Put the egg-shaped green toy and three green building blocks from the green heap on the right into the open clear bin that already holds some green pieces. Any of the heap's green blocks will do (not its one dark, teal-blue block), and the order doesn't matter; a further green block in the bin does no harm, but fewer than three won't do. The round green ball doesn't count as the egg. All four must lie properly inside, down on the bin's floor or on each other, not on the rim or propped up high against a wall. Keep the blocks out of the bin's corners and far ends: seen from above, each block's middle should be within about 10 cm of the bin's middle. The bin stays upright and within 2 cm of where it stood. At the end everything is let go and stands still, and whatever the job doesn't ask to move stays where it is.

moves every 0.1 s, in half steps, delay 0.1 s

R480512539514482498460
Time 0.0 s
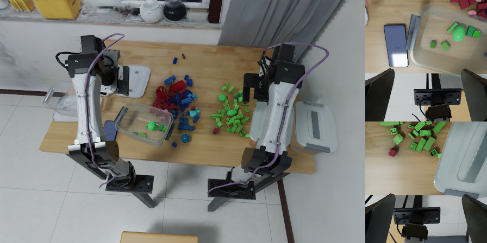C561 R569661362505589546600499492087 L431659372505587550600499493087

R461524576527464497460
R445548579537448490473
R438554569547440488495
R435554557558436483500
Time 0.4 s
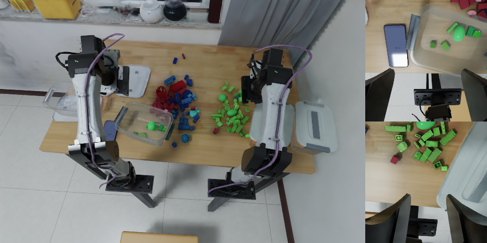C561 R562674369497587550599497511044 L431659372505587550600499493087

R436546563568434481500
R430556565570432480500
R429568566568430481500
R432598549535442489500
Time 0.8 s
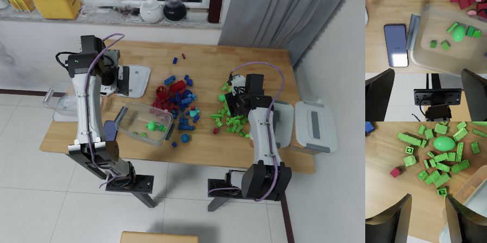C561 R552692371485576564591485539044 L431659372505587550600499493087

R439618535505454496500
R462598534488472497500
R485588526477486497500
R497544519486494497500
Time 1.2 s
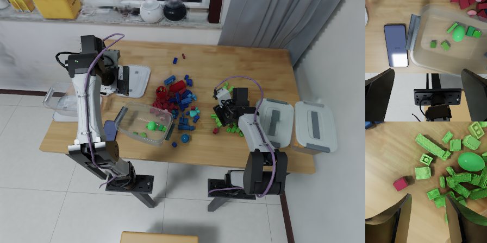C561 R547711373477580556583486554044 L431659372505587550600499493087

R496510517
R497484519506496499500
R497480519509496500500
R495480519509496500500
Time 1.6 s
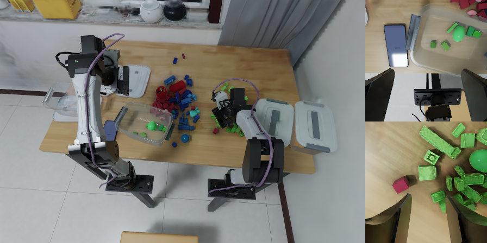C561 R547716373477584549582489556044 L431659372505587550600499493087

R495480519509496500500
R496482517508496499500
R496488511504496500500
R495494504
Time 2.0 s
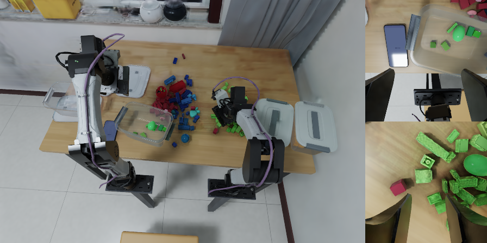C561 R547714375477582552582487556044 L431659372505587550600499493087

R496498500
R497500499
R497502497
R497502497
R497502497
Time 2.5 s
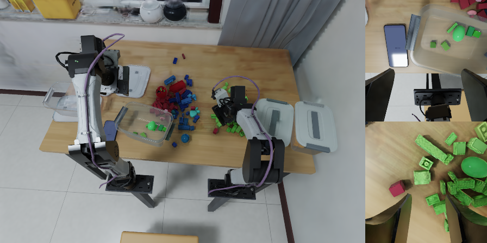C561 R547714376477582552581487557044 L431659372505587550600499493087

hold
hold
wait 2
R495524502491498500500
R488546507484494498500
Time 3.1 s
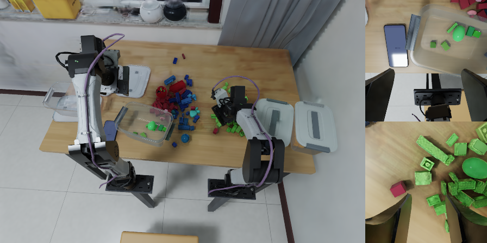C561 R546714376476582552581487557044 L431659372505587550600499493087

R487570510475494498500
R492580508471494498500
R498568505477498497500
R501554502482498499500
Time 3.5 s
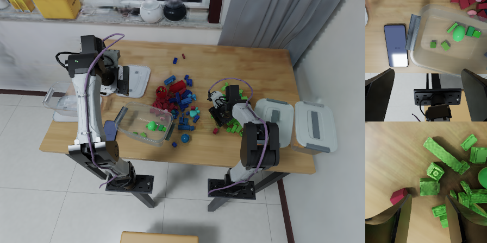C561 R544725377476589539579495561044 L431659372505587550600499493087

R504538500487500499500
R511528504491502500500
R510518502495502498500
R508510499
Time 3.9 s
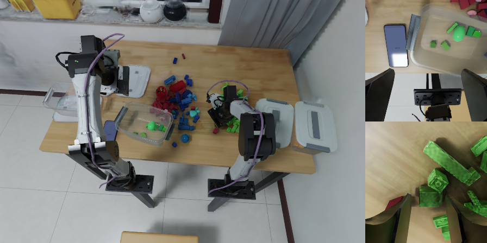C561 R544731377476591532579499561044 L431659372505587550600499493087

R506506499
R508506499
R508506499
R508506499
R506506499
R506504499
R506504499
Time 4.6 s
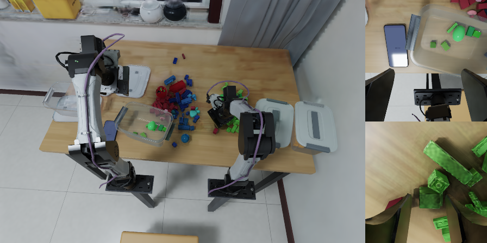C561 R544732377476592532579500561044 L431659372505587550600499493087

R506502499
R504502500
hold
hold
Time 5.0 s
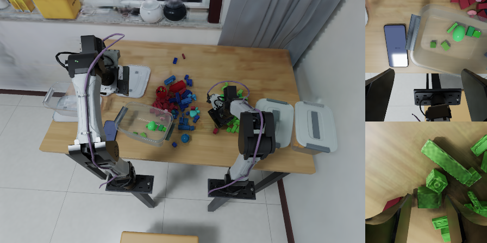C561 R545732377476592532579500561044 L431659372505587550600499493087

hold
R502500499500502500460
R502500499500502500460
R501500497500502500475
R501500497500500500475
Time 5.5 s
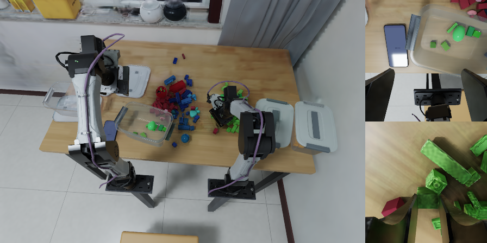C561 R545732378476592532579500561026 L431659372505587550600499493087

R501500497498500501475
R487462499513496501490
R474424500527492501490
R448368512552486503490
R426328521570482506490
R406320515573480512490
R399332505568482516490
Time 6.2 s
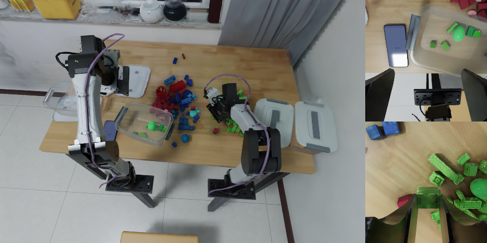C561 R537712380471580552574485565026 L431659372505587550600499493087

R388360493555480522490
R376374487547478523490
R359402488535476524490
R346418491526474526490
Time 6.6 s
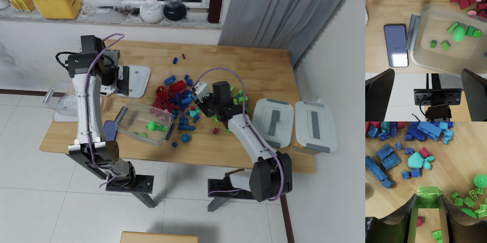C561 R518692378455561565565472571026 L431659372505587550600499493087

R337428497520474526490
R330434505516474526490
R325456505510478524490
R324468501506480524490
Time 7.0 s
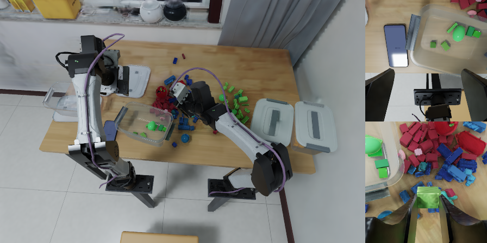C561 R491686375438553558553473581026 L431659372505587550600499493087

R326488498503484521490
R329500499500486520490
R340530498495488513490
R394514503499494512490
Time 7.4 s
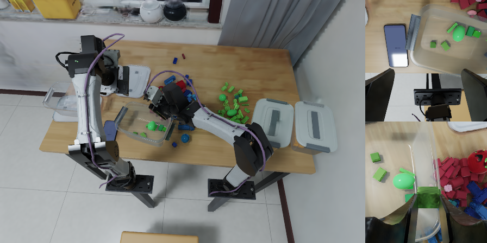C561 R464692372429553546542478588026 L431659372505587550600499493087

R444492507503502512490
R478464510506506513490
R481454513508506514490
R483456512508504514490
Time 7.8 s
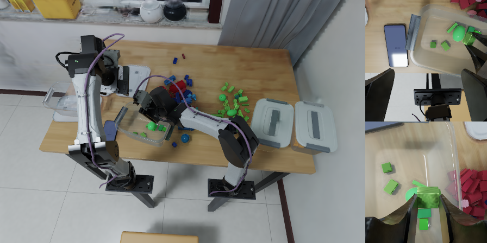C561 R455697371428555543539481590026 L431659372505587550600499493087

R485460511507504512490
R489466509507502510490
R492472506506502508490
R496482502504500505490
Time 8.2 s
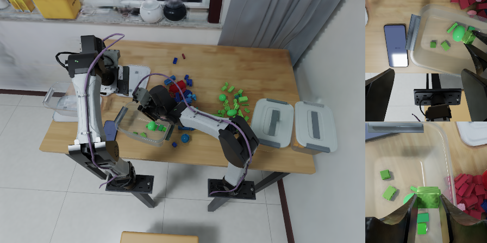C561 R454694373427552545541481589026 L431659372505587550600499493087

R499488498
R498490496
R500492496
R500492496
R500492496
R501492497
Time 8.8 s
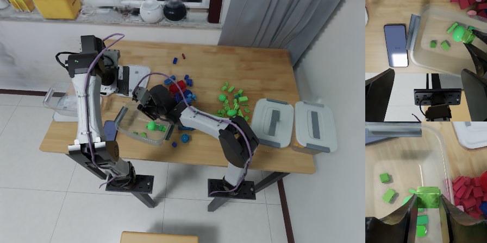C561 R454693373427550546542481589026 L431659372505587550600499493087

R501496497
hold
hold
hold
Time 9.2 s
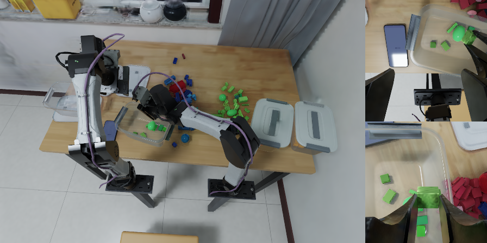C561 R454692373426550546542480589027 L431659372505587550600499493087

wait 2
R493538488492498492490
R484576479487494486490
R457620477480490478490
R436664482474488470490
R427676488473490468490
R434664485476490471490 L511502495
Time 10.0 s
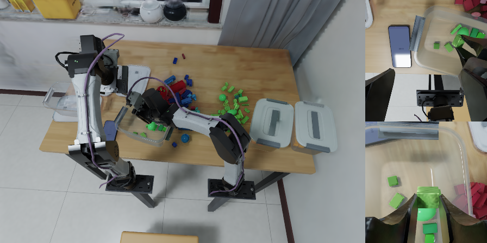C561 R446703371427556540536482591026 L429659373502586551600502494086

R455632483481492478490 L516504491497502493500
R475608489483496481490 L510504493
R500590504486502484490 L504502494
R512586512486506484490 L500502496
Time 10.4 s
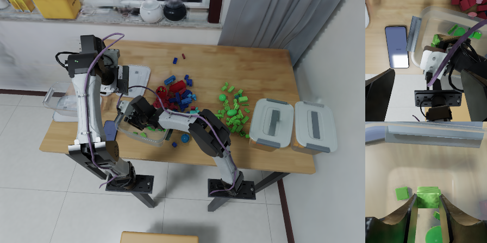C561 R436717370430563533531485594027 L431659373505586551600499493087

R517578508487504486490
R518570505487504486490
R517562504488504488490
R517558504488504488490
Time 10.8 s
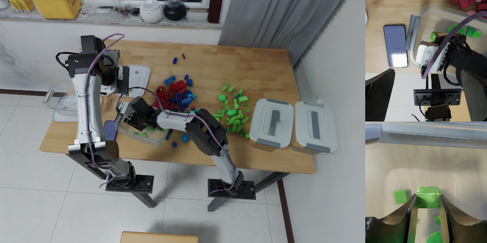C561 R436720370431565532530485594027 L431660372505587550600498493087

R518560501488504488490
R518562501488504488490
R519558498488504488490
R515538495492502491490
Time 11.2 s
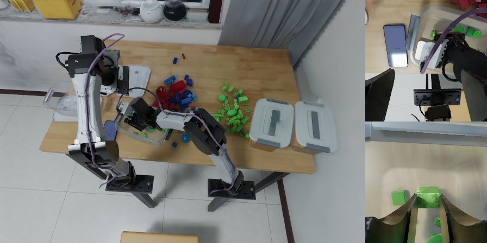C561 R437726371434568531531487594027 L431660372505587550600498493087

R507514497
hold
hold
R497496499
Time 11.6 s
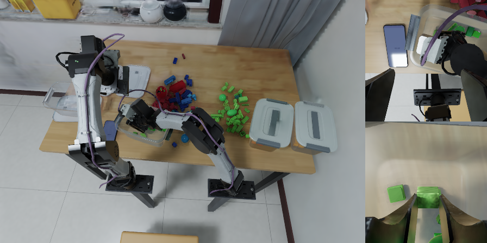C561 R438728370436570530532488594027 L431660372505587550600498493087

R498496501
R498496501
R498496501
R498496501
hold
R500498500501500502514
R500498500501500502511
R500498500501500502509
hold
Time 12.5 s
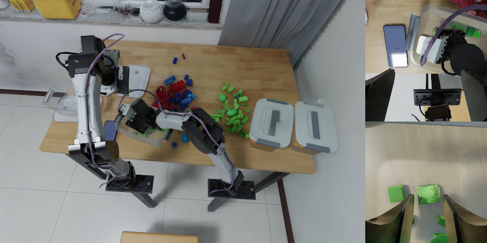C561 R438728371436570530532488594037 L431660372505587550600498493087

hold
hold
R509458496505500507500
R517416495509500511500
R556378482511504515500
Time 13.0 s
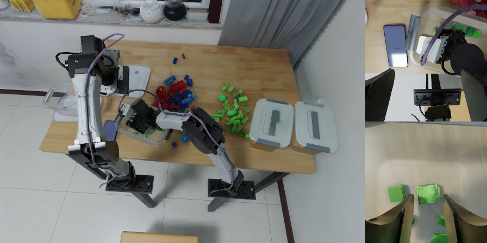C561 R439727370436570530532488594037 L431659372505587550600498493087

R585344474514506518500
R614342465514506516500
R625360461510506513500
R638390461508510509525
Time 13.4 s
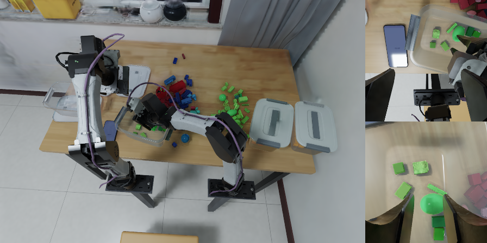C561 R454701367430559539538484591037 L431659372505587550600498493087

R645414463507512506525
R653432481506518504515
R657440499505524502500
R657464525501532497500
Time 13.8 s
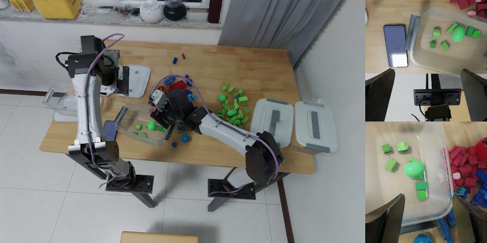C561 R475687365431553550549482585062 L431659372505587550600498493087

R656486541497536493500
R652522549487538486500
R651546550479538483500
R650558539473538483500
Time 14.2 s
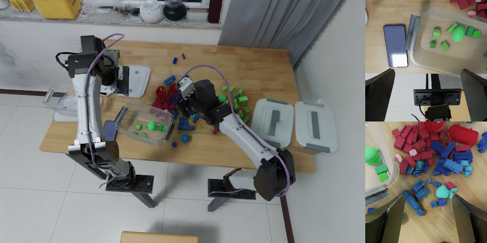C561 R506683378451554568572482567062 L431659372505587550600498493087

R647562532472538486500
R644570524467536488500
R641574519463536490500
R638578516462534493500
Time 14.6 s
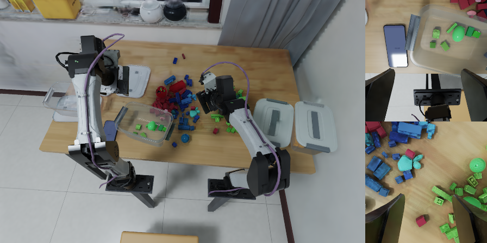C561 R533693385474567570587486546062 L431659372505587550600498493087

R634576517463534496500
R616578521465528500500
R599578526468524501500
R563570529472512501500
